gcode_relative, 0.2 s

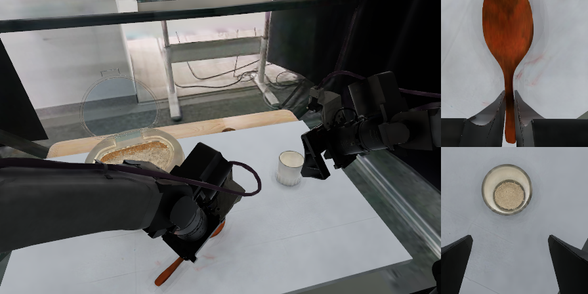R 320 -223 98, 64 34 -69, 45 -89 -1, 87. L 208 92 44, 33 -22 -92, -80 -58 -15, 9. Camera -88 104 552, 74 -18 -65, -24 -97 0

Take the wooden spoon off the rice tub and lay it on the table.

T2 G91 G1 X0.2 Y-0.3 Z-6.1 A0.0 B0.2 C0.2 S0.0
